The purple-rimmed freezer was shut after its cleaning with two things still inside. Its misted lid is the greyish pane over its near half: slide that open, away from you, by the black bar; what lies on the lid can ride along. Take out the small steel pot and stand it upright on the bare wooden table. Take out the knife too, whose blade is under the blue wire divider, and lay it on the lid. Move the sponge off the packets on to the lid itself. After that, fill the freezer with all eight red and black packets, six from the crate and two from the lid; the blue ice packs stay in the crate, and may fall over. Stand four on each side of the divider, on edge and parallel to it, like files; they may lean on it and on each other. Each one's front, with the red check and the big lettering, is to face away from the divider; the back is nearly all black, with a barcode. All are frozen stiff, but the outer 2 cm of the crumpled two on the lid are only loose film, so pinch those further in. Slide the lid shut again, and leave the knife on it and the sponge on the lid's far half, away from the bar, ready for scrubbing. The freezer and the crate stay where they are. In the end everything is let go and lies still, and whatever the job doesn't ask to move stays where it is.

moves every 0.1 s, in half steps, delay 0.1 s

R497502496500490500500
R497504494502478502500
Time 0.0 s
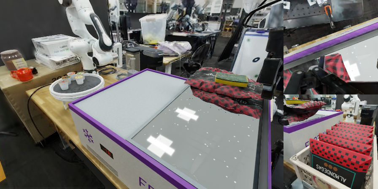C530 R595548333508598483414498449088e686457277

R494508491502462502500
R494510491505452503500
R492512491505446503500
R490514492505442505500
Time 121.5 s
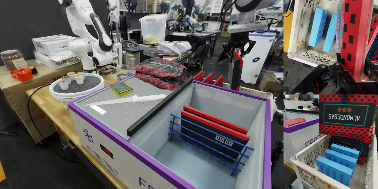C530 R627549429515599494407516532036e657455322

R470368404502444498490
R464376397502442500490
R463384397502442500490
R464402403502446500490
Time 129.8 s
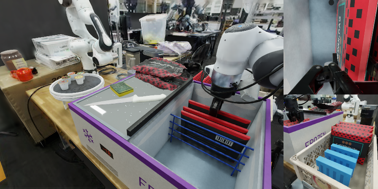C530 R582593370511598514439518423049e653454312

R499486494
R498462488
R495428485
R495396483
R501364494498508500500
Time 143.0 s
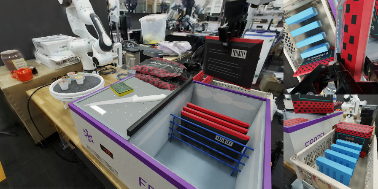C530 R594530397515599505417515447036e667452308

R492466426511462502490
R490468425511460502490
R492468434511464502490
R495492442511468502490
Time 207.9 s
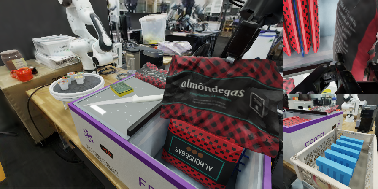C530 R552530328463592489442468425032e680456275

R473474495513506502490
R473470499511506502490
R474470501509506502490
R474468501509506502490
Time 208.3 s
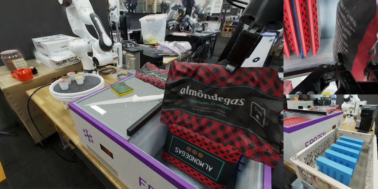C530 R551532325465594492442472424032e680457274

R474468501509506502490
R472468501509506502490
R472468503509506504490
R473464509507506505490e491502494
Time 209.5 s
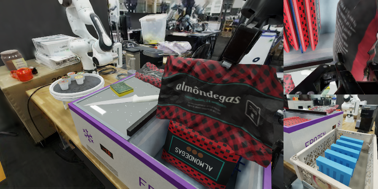C530 R548528325464593499439475425032e679457272

R500504498
R502506498
R502506498
R502506500
R502504500
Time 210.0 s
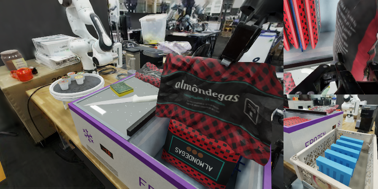C530 R547528324464593499439476425032e678457272

hold
hold
hold
hold
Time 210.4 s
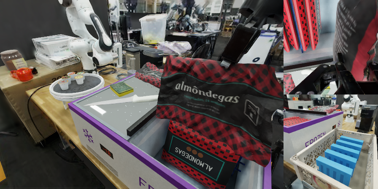C530 R548529324465594498439476425032e678457273

hold
R498524500
R498550498
R496580499
R491600498
R491592498
R491592494
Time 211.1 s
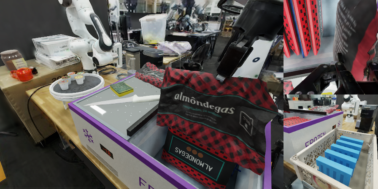C530 R547540325467594498438477425032e675456275

R491592494499496506490
R491580494501496508490
R493586493501496506490
R493592493501496506490
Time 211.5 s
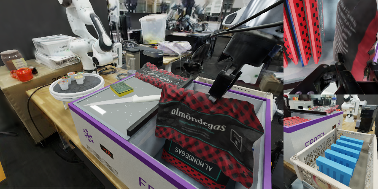C530 R546552325467594498438477425032e671454279

R495582493501496506490
R497588494501496506490
R499594496501496506490
R502584498501498506490
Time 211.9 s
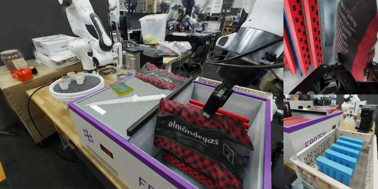C530 R545563325467594498438476425032e665453284

R506584499
R506578499503496506490
R508572499503496506490
R508562499503496504490
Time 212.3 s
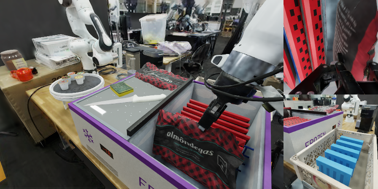C530 R545574325466594497438475426032e659453290

R510554498505496503490
R510544498505496503490
R510536498505496503490
R512532498505496503490
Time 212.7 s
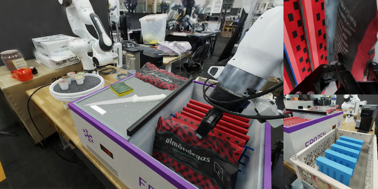C530 R545581326466594496438474426032e654453296

R512526498507498503490
R512526498507498505490
R513526495507498503490
R515526495507496503490
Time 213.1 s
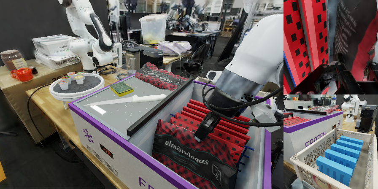C530 R545584326466594496438474426032e652453298

R515522495507496503490
R514516497507496503490
R514512497507496503490
R514508497507496503490
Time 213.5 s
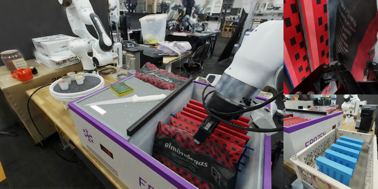C530 R545585326466594496438474426032e651453300

R514506497507496503490
R514506497507496503490
R514506497507498503490
R513504495
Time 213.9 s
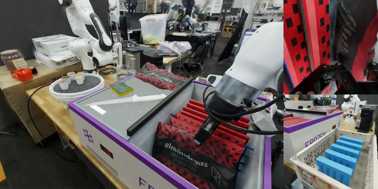C530 R546586326465594497439475425032e651453300

R509500496
R506496499
R502494502
R501492504
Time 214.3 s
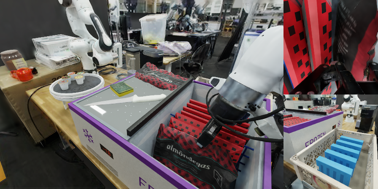C530 R547587325465593498440475424032e651453299

R500494502
R500496502
hold
hold
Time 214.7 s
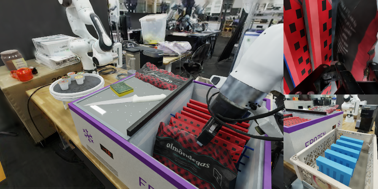C530 R547586325464593499440476424032e651453298

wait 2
R500510498
R500520498
R500518498498500498514
R498516498498500498514
R494512499498500500514
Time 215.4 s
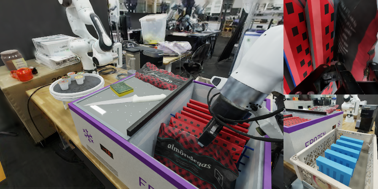C530 R547587325465593498440476424038e651453298

R496514503498500500507
R505520503
R506522501
R506522501
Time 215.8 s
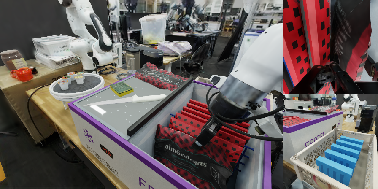C530 R546586325463593499440475424046e651453298

R506522501
R506518501
R507518503
R507516503
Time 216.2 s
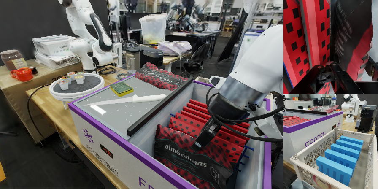C530 R546587325463593498440475424045e651453299

R515492503
R523468504
R529436505
R533408504
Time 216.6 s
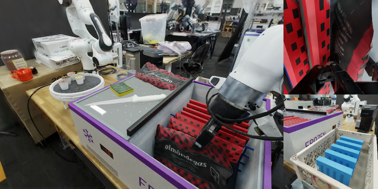C530 R547585325464593497440474424045e653453297

R524372508504496497500
R512348508504490499500
R495374527507476497500
R483410550509462496500
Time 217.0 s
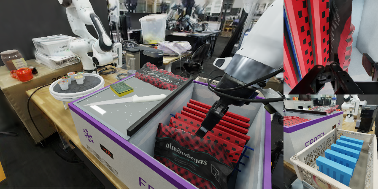C530 R547569327464593496443475422045e661452289

R472454566509452492500
R463482576506448491500
R453494578504446491500
R445496577504444491500
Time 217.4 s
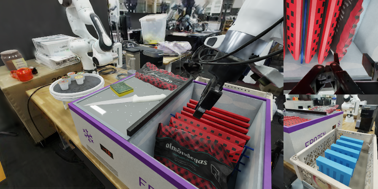C530 R544563338466594494463481409045e660452292

R443496576504444491500
R443492574504444491500
R443490574504444491500
R443490574505444493500
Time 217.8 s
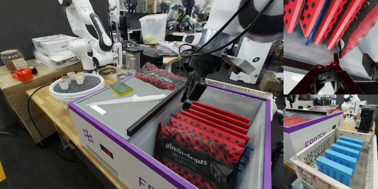C530 R537563349472595489489485402045e652453305

R443490576505444493500
R443490578505444495500
R443490578507444495510
R444488580507444497510
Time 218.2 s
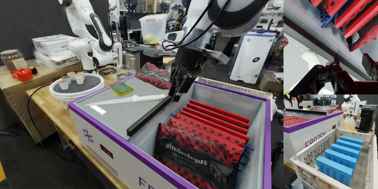C530 R530563360476596485517489402048e644457317

R444488580507444497514
R446488579507446497507
R446488581507446497513
R444488582508446499507
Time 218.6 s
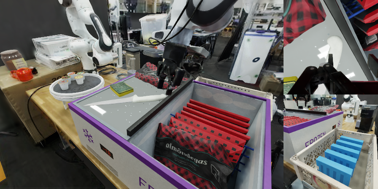C530 R523563372480597483543493410065e637463328

R444488582508444499512
R448488579508448499507
R458488561506462499507
R461486552506468499509
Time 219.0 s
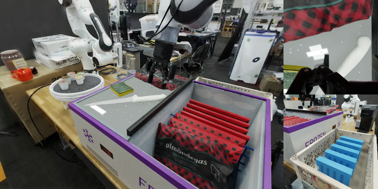C530 R517563383483597482565497424077e631471337

R465484541506470497507
R468482536506472497507
R469482530506476497500
R474482525506482497500
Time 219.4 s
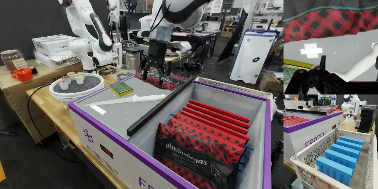C530 R513563389485597481575499434084e627477342

R479482520506484497500
R481482518506486497500
R483482517506486497500
R483482517506486497500
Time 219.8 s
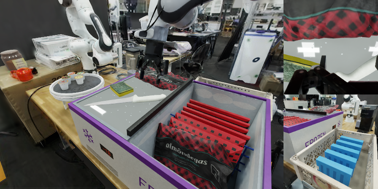C530 R511564392486597481579500439084e624480345

R485482517506488497500
R488482510503492495500
R491482506503496495500
R493482503503498495500
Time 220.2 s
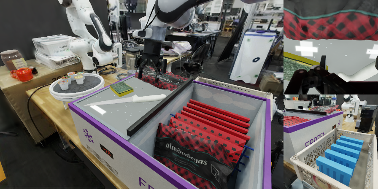C530 R510564394486597481582500443084e622483346

R496482501505498495500
R498480500505498495500
R498480498505498495500
R498482498
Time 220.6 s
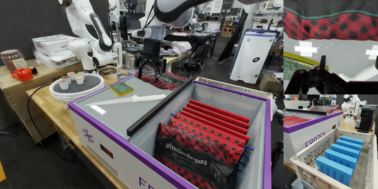C530 R510563394488598482583500444084e622484346

R498488498
hold
hold
hold
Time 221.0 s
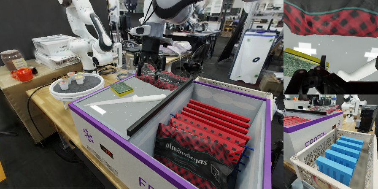C530 R509561394489598483583500445084e621484346

hold
hold
hold
hold
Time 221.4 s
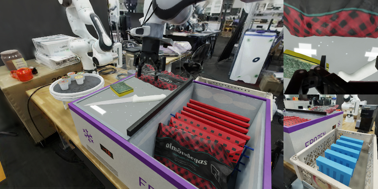C530 R509561394489598483583499444084e621484346

hold
R498524500
R494550501500504502500
R495574507
R498588513500506502500
R511568528
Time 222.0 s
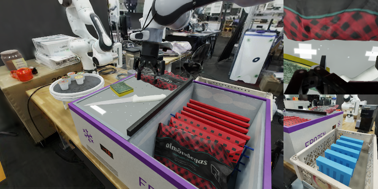C530 R509569394489598482582499442084e620486347

R526542544
R533518557502508502500
R536504562503508504500
R534500563503510504500
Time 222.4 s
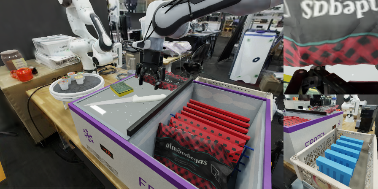C530 R512574400489598482579498439084e621488350

R534500565503510504500
R537502568503512504500
R539504570502514502500
R539504568502514502500
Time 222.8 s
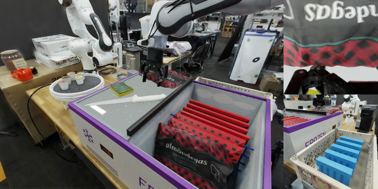C530 R516574407488598483576499435084e623488352

R538504564500514502500
R529506547500510502500
R520506531500506502500
R506476513
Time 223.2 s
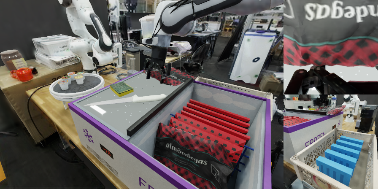C530 R520573414487598485573499432084e624488353

R498444502
R516414501490512500500
R536394495481522495500
R559408499472532491500
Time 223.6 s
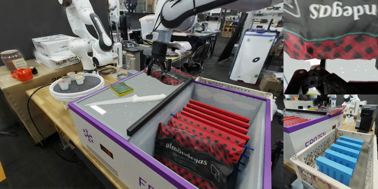C530 R521565414487598483570496429084e625488353

R576428504468538490500
R583452511465540488500
R585464511463542489500
R583466509461542489500
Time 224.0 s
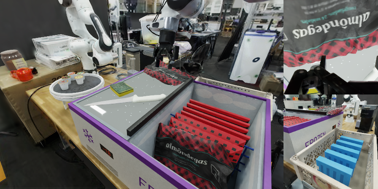C530 R534556416490595470554479418084e628487355

R579466508462542491500
R575464510462542491500
R573466511462542491500
R573466511462544491500
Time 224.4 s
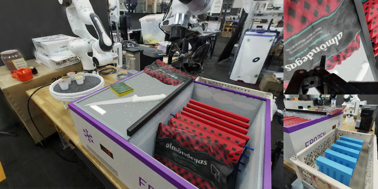C530 R547551418489588455533461414084e633488359

R571466511464544491500
R571466511462544491500
R572464513462544491500
R564472517462544493500
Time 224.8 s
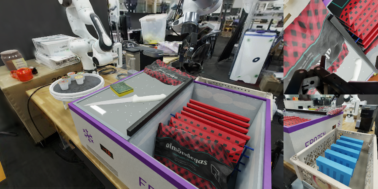C530 R560546419483580443511444418084e639489363

R559480522462544495500
R546496528461544499500
R537506536460544501500
R525522544460544505500
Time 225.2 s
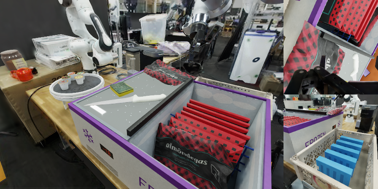C530 R569545423472570434491429430084e646492367

R515532550459544510500
R504544556459544512500
R497550562462544515500
R489554569464546517500
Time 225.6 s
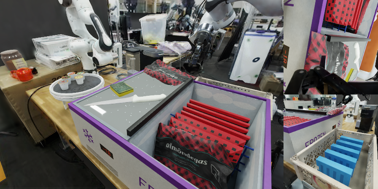C530 R572552430455554429481417448084e651499373

R483554572464548517500
R475550574467548518500
R470544571469546518500
R472526556476536515500
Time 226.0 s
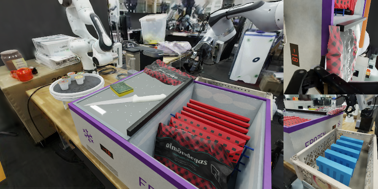C530 R571561439437538433478408468084e655508377

R470518548480532514500
R468510545482530513500
R469508540484528513500
R474508535486524511500
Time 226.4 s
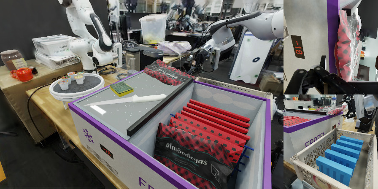C530 R567565444427529438480404479084e657514379

R481508528488520510500
R482506526489518508500
R482504524489518508500
R482502524491518508500
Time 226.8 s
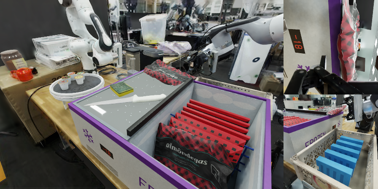C530 R565567447422524442482403485084e657516380

R482502524491518508500
R484504521491518508500
R489502518491514506500
R492500514493512505500
